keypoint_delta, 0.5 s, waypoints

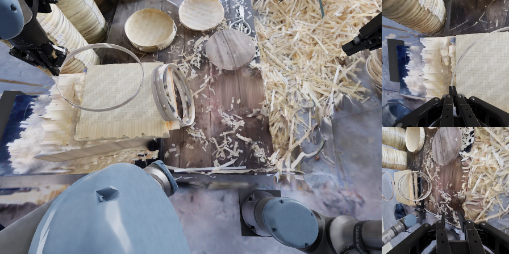R 446 404 382, -60 80 -6, 79 60 8, 31. L -409 426 335, -18 98 -6, 98 18 9, 4. Camera 821, -2 94 34, 100 2 0

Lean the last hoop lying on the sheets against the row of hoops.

R500500500496498500504503501 L694421513419479498433468499
